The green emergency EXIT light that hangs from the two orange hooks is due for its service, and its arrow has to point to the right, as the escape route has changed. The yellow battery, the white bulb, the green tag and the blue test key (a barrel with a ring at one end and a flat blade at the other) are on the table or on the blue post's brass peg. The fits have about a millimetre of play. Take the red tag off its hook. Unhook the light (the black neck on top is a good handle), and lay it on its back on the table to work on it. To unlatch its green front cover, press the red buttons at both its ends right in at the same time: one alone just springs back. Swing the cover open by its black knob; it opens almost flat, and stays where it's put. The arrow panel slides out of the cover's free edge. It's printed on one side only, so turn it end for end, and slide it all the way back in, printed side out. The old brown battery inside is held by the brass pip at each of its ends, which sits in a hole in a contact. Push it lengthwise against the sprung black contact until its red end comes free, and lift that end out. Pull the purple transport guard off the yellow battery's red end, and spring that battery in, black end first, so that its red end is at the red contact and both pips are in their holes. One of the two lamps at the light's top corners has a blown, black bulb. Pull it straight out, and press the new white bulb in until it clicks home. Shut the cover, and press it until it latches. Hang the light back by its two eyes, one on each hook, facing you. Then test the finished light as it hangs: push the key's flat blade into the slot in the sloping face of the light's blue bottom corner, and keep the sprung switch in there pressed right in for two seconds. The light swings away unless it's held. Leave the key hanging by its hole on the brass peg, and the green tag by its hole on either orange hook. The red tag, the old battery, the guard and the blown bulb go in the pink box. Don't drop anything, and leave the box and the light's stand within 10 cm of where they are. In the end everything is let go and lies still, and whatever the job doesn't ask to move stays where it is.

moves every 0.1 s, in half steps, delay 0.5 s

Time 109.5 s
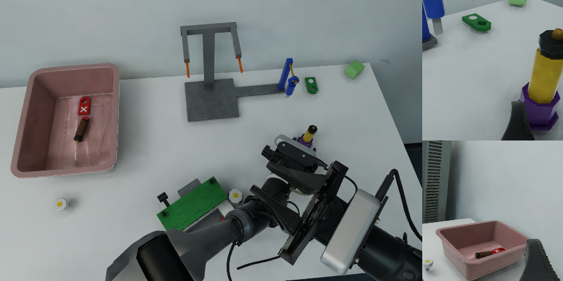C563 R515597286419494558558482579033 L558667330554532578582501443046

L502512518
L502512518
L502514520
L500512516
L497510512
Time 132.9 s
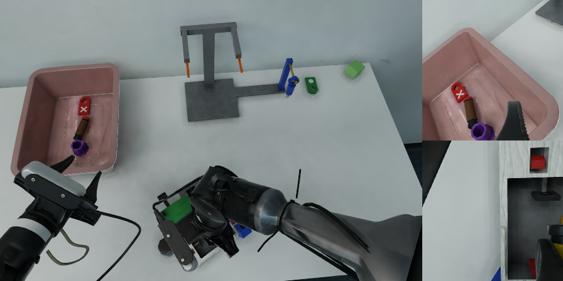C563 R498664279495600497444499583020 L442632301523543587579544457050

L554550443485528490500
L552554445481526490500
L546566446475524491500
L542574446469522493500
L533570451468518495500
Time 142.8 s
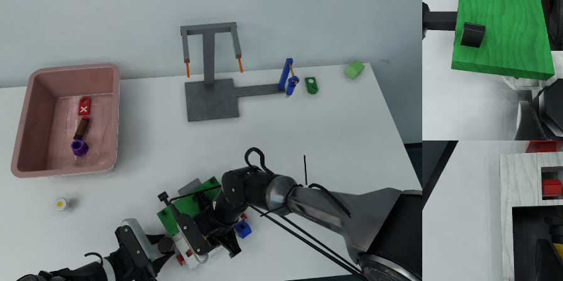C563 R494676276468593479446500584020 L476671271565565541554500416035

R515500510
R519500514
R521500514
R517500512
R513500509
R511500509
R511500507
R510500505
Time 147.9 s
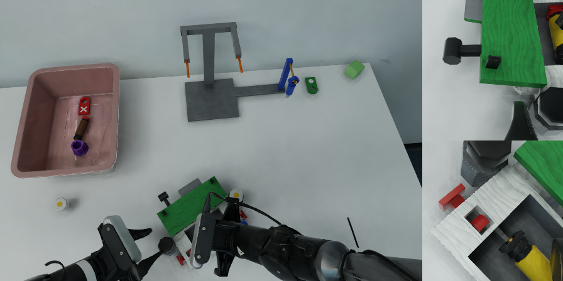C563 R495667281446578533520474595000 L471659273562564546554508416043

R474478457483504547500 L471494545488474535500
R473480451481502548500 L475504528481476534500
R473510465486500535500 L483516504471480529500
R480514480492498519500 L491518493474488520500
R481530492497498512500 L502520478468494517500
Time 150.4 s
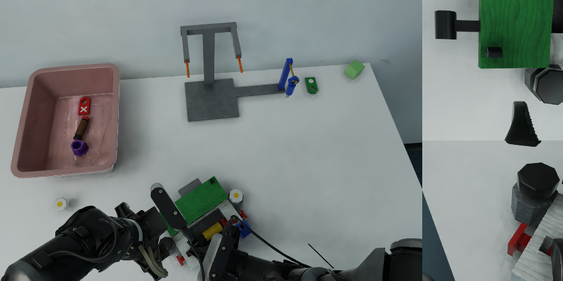C563 R488670270422554532539501592000 L473656272518598513556501417043

R526554482490496479500
R528554483490498479500
R528554483490498479500
R528554483492496479500
R528554483492496479500 L508520501
R526554482490496479500 L516540500
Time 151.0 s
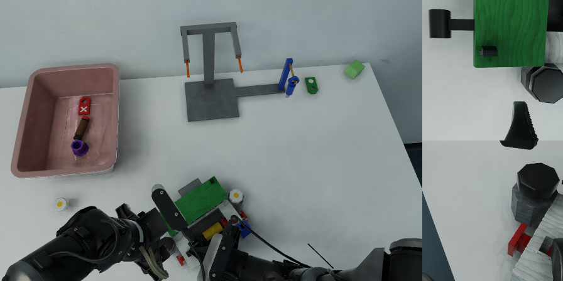C563 R488670270422554532539501592000 L473656271518598512556500417043

R526554482490498479500 L518548502
R526554482490498479500 L514546501
R528554483492496479500 L508542503
R528554483490498479500 L506540505
R528554483490496479500 L504526502
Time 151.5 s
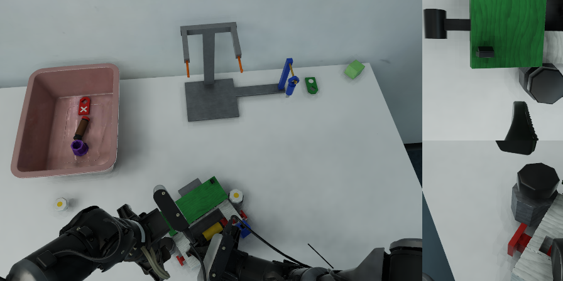C563 R488670270422554532539501592000 L474658271517598511555500416043

R526554482490496479500 L502514500
R526554482492496479500 L500506500
R526554482492496479500 L498506500
R528554483490496479500 L496504498
R526554482490498479500 L496504498
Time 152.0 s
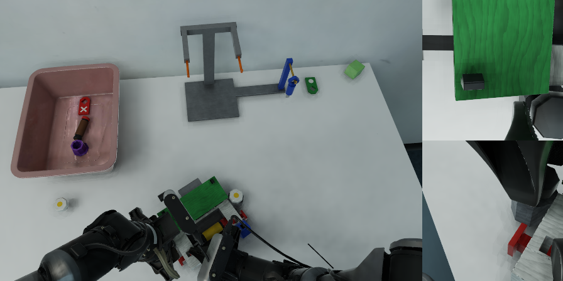C563 R488670270422554532539501592000 L477666271517598511555500416043

R526554482490498479500 L498502500500500500460
R526554480492496479500 L500500502500500500460
R528554483492498479500 L500500500500500500471
R528554485490498479500 L500500500500500500471
R528554485490498479500 L500500500500500500471
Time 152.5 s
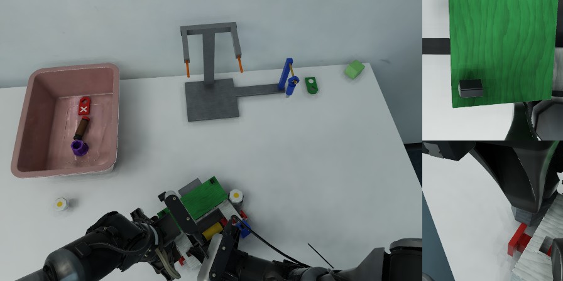C563 R488670270422554532539501592000 L477667271517598511555500416043

R528554483490498479500 L504494504502500498490
R528554483492498479500 L505490507
R528554483492498479500 L507486509504500496490
R528554485490498479500 L507482511504500496490
R528554483490498479500 L505476507
R528554483490498479500 L502470502500500500490
R528554483492498479500 L500460502
R528554485492498479500 L502450502
R528554485490498479500 L502458502
R528554485490498479500 L500474502
R528554485490498479500 L500484502
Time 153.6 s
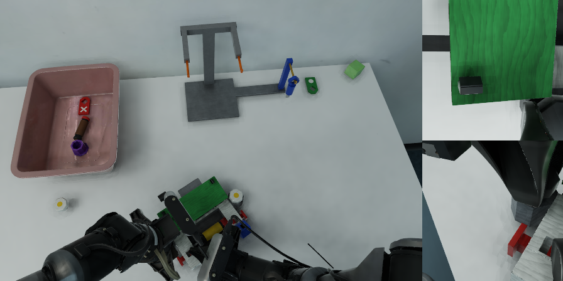C563 R488670270422554532539501592000 L477667271517598511555500416030

R528554483492496479500 L500486504
R526554482492496479500 L502488504
R526554482490496479500 L502488504
R528554483490498479500 L502490504
R528554483490498479500 L500494502
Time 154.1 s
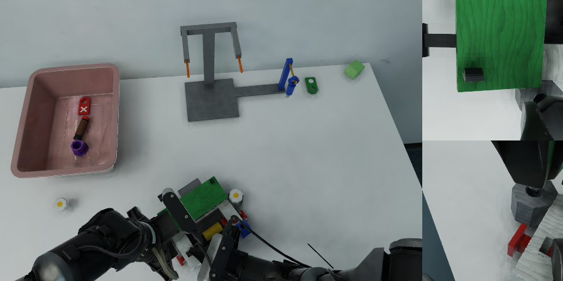C563 R488670270422554532539501592000 L477662271517598510556499417030

R528554483492496479500
R528554483492496479500
R526554482490496479500
R528554483490498479500
R511526489495498489500 L497456512500496498490
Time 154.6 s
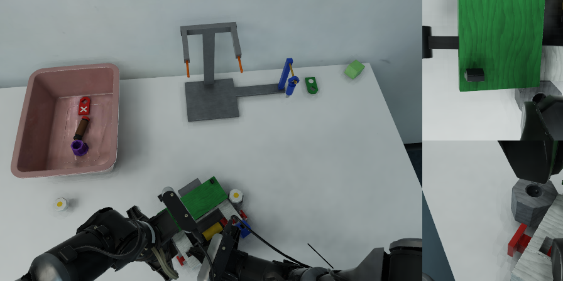C563 R488670270422554532539501592000 L477661271518598511556499417030

R494498495500496502500 L496414524502492496490
R494484495502496504500 L487416549507484493490
R494470495501498506500 L477442568507478491490
R492456495503498508500 L472466580509474489490
R492462497503498508500 L480482558507482493490
R508462505498502504500 L478486556505484492490
R521458512494508499500 L473486566507482491490
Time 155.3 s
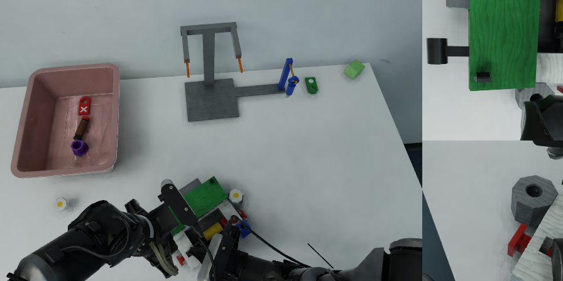C563 R488670270422554532539501592000 L478653274519597513556500417030

R530450517492512497500 L466482579509478489490
R525466515492510497500 L476488560507482491490
R528482525490514497540 L470490559509482491490
R531490535486520497540 L462490562509480491490
R534490544484524496529 L452488574511476491490
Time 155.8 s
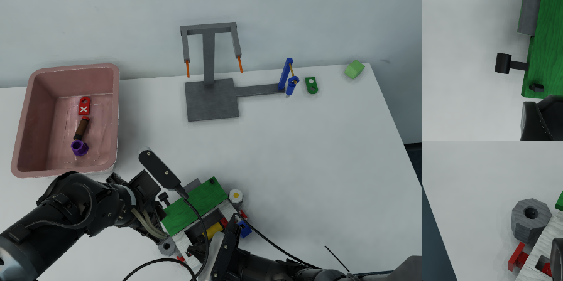C563 R488662270421551533539502592000 L473645286522595522567501426030

R523492532488518499509 L464492559507482493490
R519488536488518501500 L458494554507482495490
R520484542488520501500 L448498557507480495490
R525480549486522499500 L437498564509476493490
R517484536492516499500 L453500550507482495490
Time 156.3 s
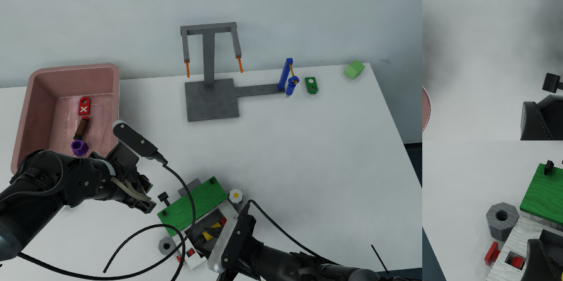C563 R495657274426556537548506587036 L465641299523592530577501436030

R519486536492516499500 L449502545507482495490
R520484540490518499500 L439504546504480496490
R525482549488522499500 L424506553507476495490
R516484538492516499500 L441506542504482496490
R508488523496508500500 L440510536504482496490
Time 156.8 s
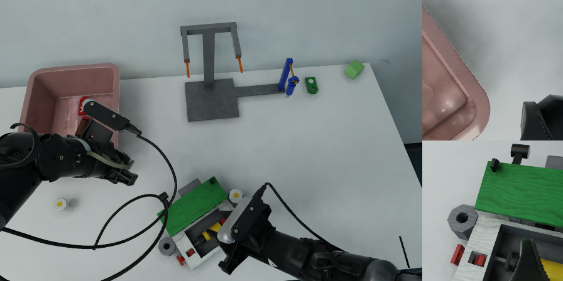C563 R501656282434562542562513578040 L455639309521590538585502448030

R499488512 L432512535504480496490
R495488510 L418514538504476496490
R493488509 L437512532504482496490
R491488509 L435516528502482498490
R491488509506498503500 L429522527500480498490
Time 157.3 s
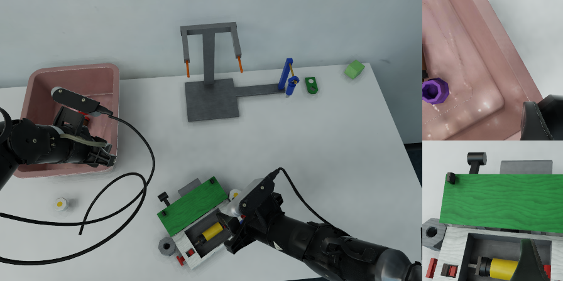C563 R507655288441568544572518568040 L444639317518589543591501459030

R493490507 L415528528498476498490
R495494506 L438522522500482498490
R498496504 L452540517490486501490
R498498502 L458562516478490502490
L463566512476490504490
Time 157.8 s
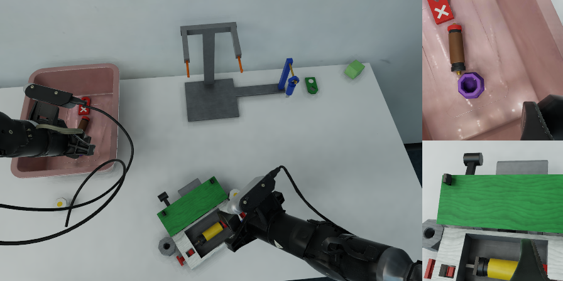C563 R507655289442568544572518567040 L431641321513588545595501470030

L474574501469494505490
L484572498467496505490
L492570499469496505490
L496550498478498502490
L500542496482498502490
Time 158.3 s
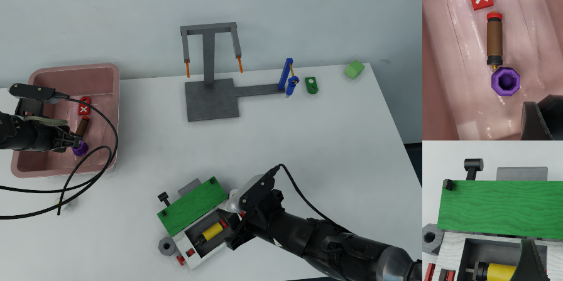C563 R507654290441567545572517568040 L420648325509591540598500480030

L500538498484500502490
L500538498484500502490
L498536498484500502490
L498532498486500501490
L500530498488498501490
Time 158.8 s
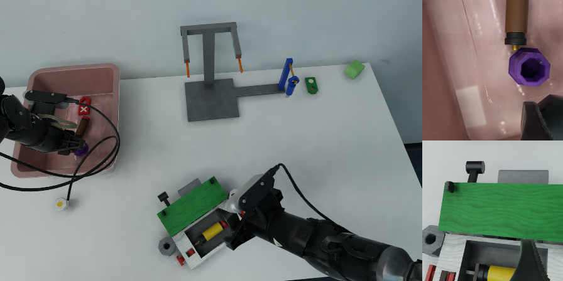C563 R507654290441567545571517568040 L417659326504597523598500482030

L500530496488498501490
L500530496488500501490
L498526496490500501490
L498518496492500501490
L500514496
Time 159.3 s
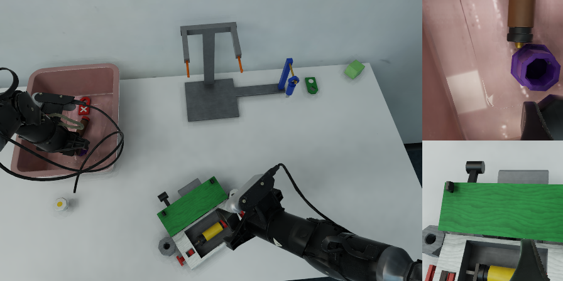C563 R507654290441567545571517568040 L417664326503599514598500482030

L500512498
L500512498
L500512498498500500514
L500508498498500500514
L500508498498500500512
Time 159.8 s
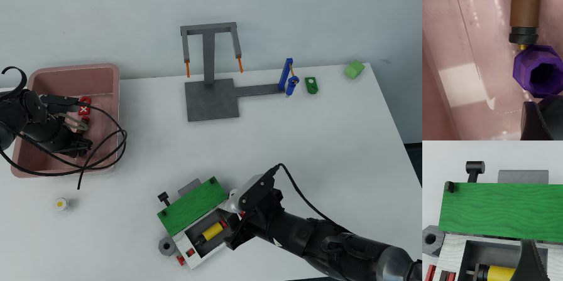C563 R507654290441567545571517568040 L417667326502599510598500483030

L500504498
hold
hold
hold
hold
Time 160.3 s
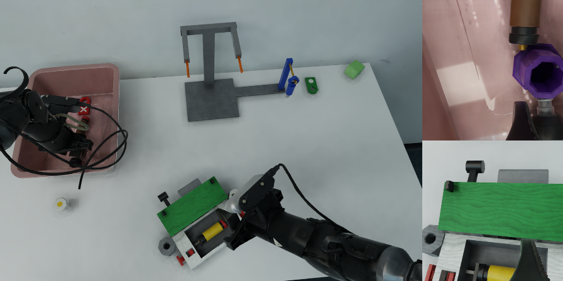C563 R507654290441567545571517568040 L417668326502600509598500483042

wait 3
L498468500516500498500
L496436498533498495500
L496410500545498492500
L495396506551498491500
L493396487547494491500
L491396467543488492500
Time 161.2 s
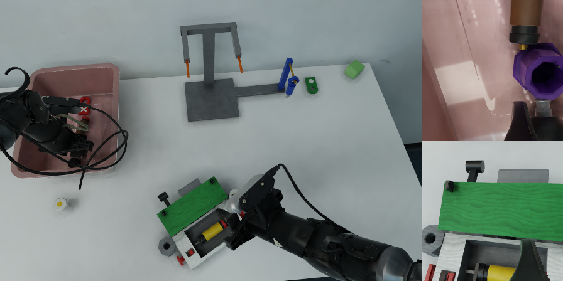C563 R507654290441567545571517568040 L417669325502600508598499483043

L490426441523480494505
L489456427504476496505
L491480427492476497500
L488496418482474498500
L487502410478472500500
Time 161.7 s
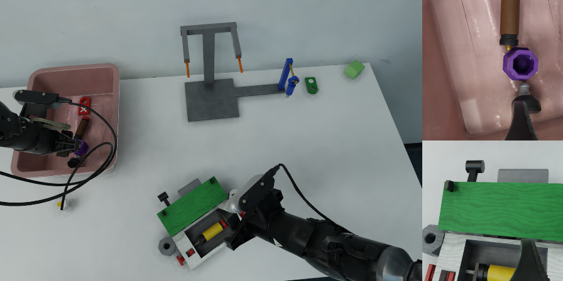C563 R507654290441567545571517568040 L418651323506594534599499484043

L488504418480476500500
L490520423480476500500
L489534427480478500500
L489542433482478500500
L490546455488486501500
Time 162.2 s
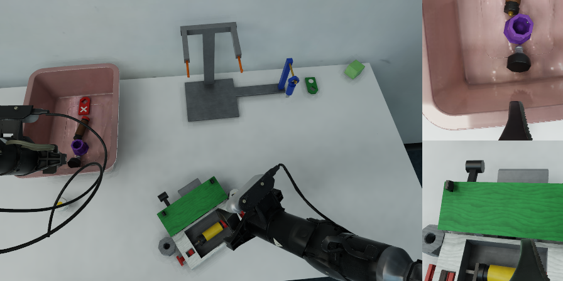C563 R507654290441567545571517568040 L417643309503593536600498499047

L494544479496492500500
L496540496
L496538504
L496534504
L496530502
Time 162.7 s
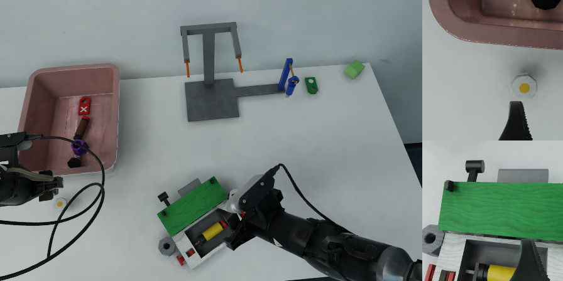C563 R507654290441567545571517568040 L415648294498598522599499514047

L496526500
L496526500
L498526500
L498526500498498500500
L498518500
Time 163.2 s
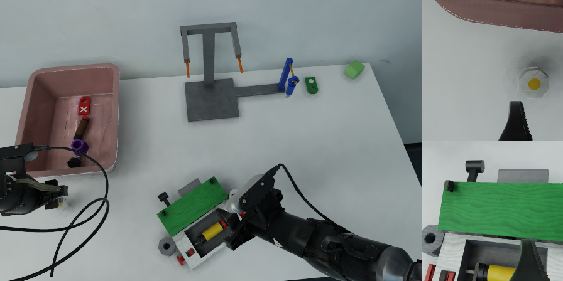C563 R507654290441567545571517568040 L414655293497598521599499516047

L496512500
L496508500
L496506500
L498506500
L498506500
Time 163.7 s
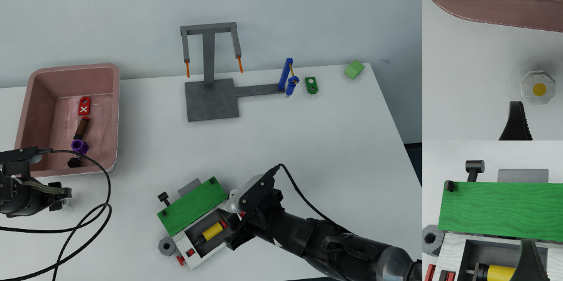C563 R507654290441567545571517568040 L414659293497598520599499516047

L498506500
L498504498
hold
hold
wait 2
L500516502500484500500
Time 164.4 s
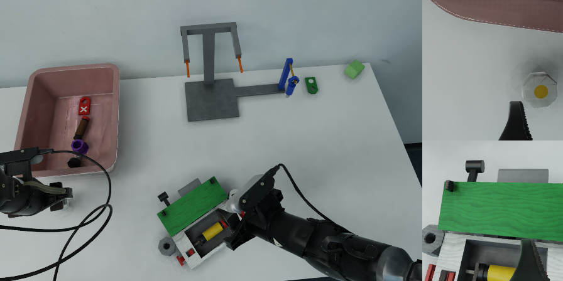C563 R507654290441567545571517568040 L414660293497598520599499517047

L500532504500470500500
L500528504500474500500
L501526506500482500500
L503524508502488500500
L503526506502488500500
L504520504500492500500
L504516504
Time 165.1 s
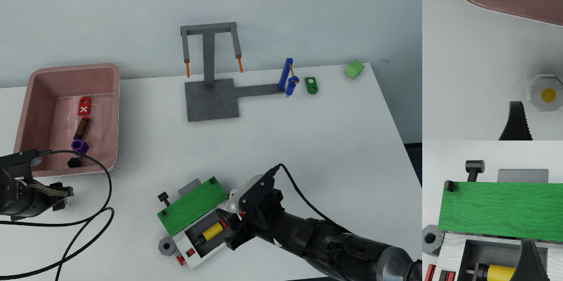C563 R507654290441567545571517568040 L413663293495598519596499527047

L504514504
L503514506
L503516506
L504516504
L504510502
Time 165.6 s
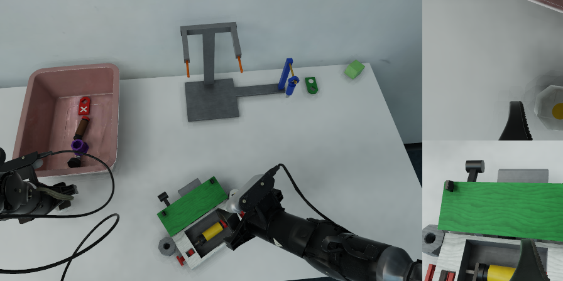C563 R507654290441567545571517568040 L413668294493598519593499536047

L504504502
L504502500
hold
hold
hold
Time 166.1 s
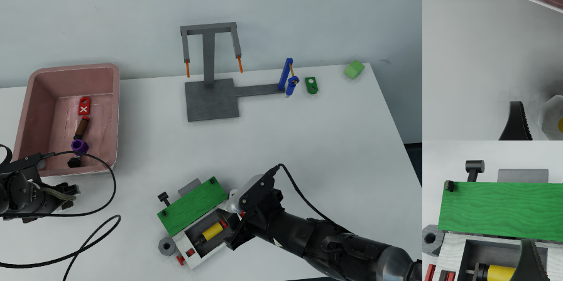C563 R507654290441567545571517568040 L413671295493598519593499537047

L504500500500500500471
L502500500500500500471
L502500500500500500484
L500500500500500500489
L500500500500500500489
L500500500500500500489
hold
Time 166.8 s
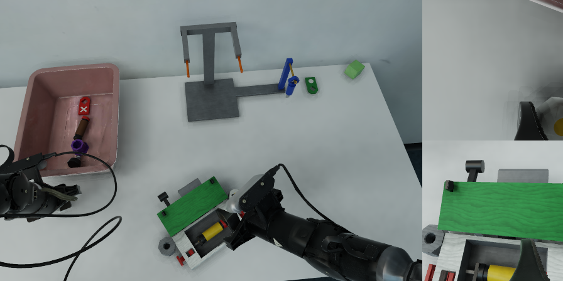C563 R507654290441567545571517568040 L413672295493598519593499537032

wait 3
L503462492
L506426482
L528414481502514500490
L552418485500528500490
L571444495500540500490
L580466500500544498490
L583480498502546498490
L585482496502546498490
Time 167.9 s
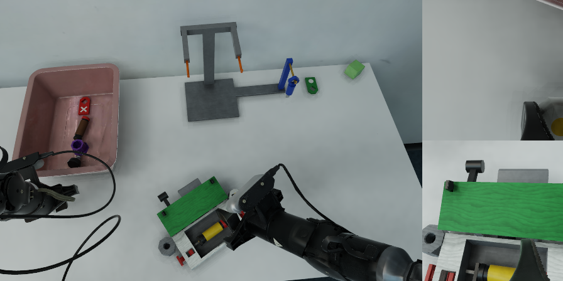C563 R507654290441567545571517568040 L414666293493598519593500536030

L583484492502548498490
L584486486500548498490
L582488480500548498490
L581488476500548498490
L579488472500548498490
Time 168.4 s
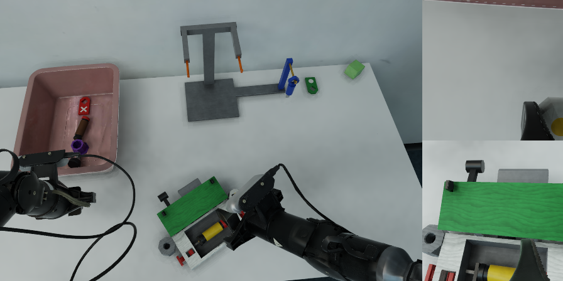C563 R507654290441567545571517568040 L428659291498598519600500509030

L577488470500546498490
L576488463500546498490
L574488461500546498490
L573488457500548498490
L571488455500548498490
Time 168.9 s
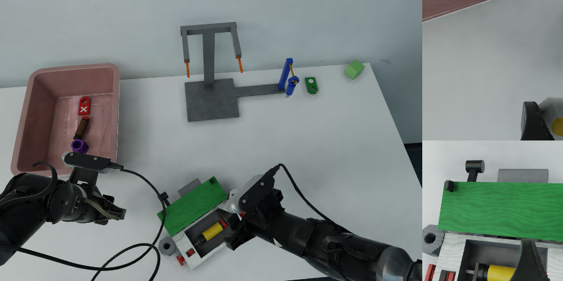C563 R507654290441567545571517568040 L445658289505598519597500474030

L545490468500532498490
L539490468498528498490
L537490468498528498490
L540490466500530498490
L529490475500520498490
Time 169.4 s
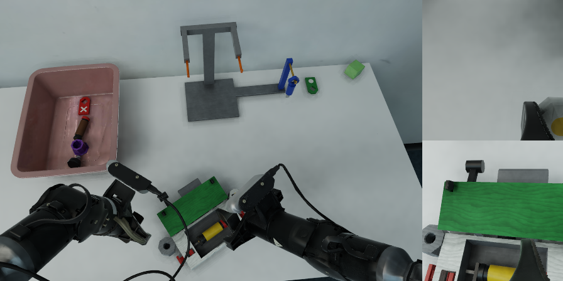C563 R507654290441567545571517568040 L460657282511598517583500444030

L522490478500516498490
L520490480500514498490
L518490480500516498490
L516490481498514498490
L516490481498512498490
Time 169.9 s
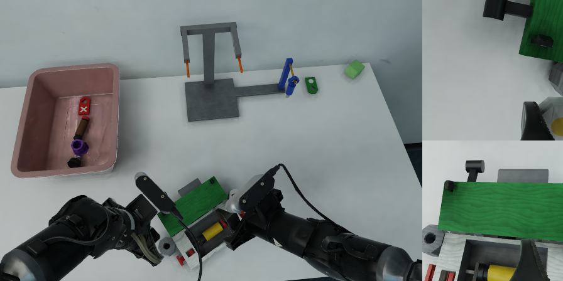C563 R507654290441567545571517568040 L469657276514598514569500427030

L516490481498512498490
L518490484500512498490
L514490485500510498490
L509490489500506498490
L505490494
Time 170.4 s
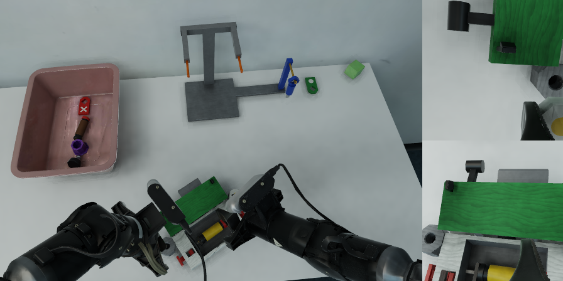C563 R507654290441567545571517568040 L472656273515598512561500421030

L502490496
L502490496
L502490496
L502492498
L502494498
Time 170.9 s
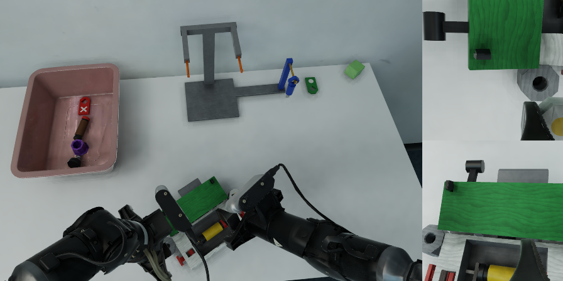C563 R507654290441567545571517568040 L474656270516598511556500417029

L502496500
hold
hold
hold
hold
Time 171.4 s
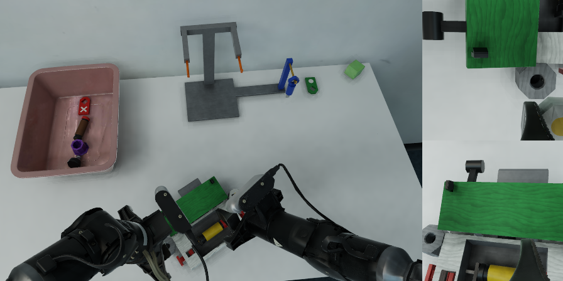C563 R507654290441567545571517568040 L474656270516598511555500417029

L509520507
L517542512
L517546512
L513542509
L504534502
L500532498
L498530496
L498528496
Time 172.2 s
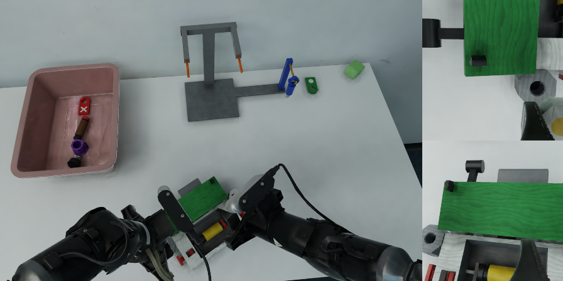C563 R507654290441567545571517568040 L476658271517598511555500417029

L498528496
L498530496
L495534493496500502490
L491536489496500504490
L487538485493498505490
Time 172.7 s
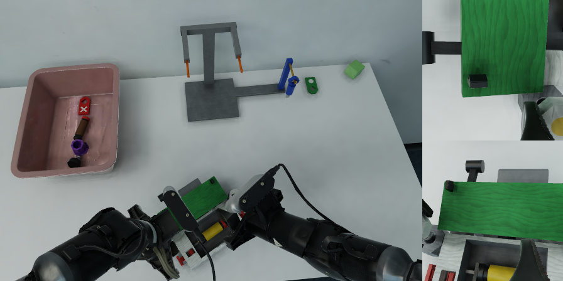C563 R507654290441567545571517568040 L477662272518598512556500417030

L486540482491498507490
L482544480489498507490
L480548476489498509490
L477550474487498511490
L475554469485498513490
